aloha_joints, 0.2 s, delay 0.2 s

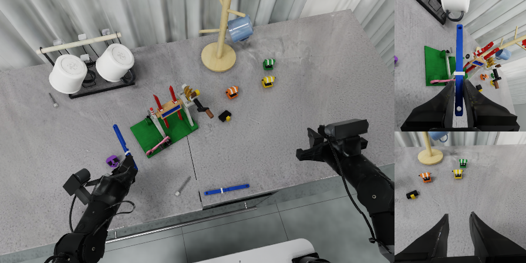R joints -19 62 -50 29 29 -32, 327 -338 178, 82 1 -57, 0 -100 -1, 27. L joints -26 72 -43 -24 -1 -35, 353 136 151, 83 -37 -42, 8 -65 75, 9. Camera 141 -2 759, 39 -7 -92, -20 -98 -1
[-0.458, 1.250, -0.758, -0.426, -0.011, -0.614, 0.09, -0.329, 1.090, -0.867, 0.498, 0.510, -0.550, 0.27]

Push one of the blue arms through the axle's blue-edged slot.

[-0.643, 1.321, -0.716, -0.298, -0.273, -1.118, 0.00, -0.329, 1.090, -0.867, 0.498, 0.510, -0.550, 0.27]
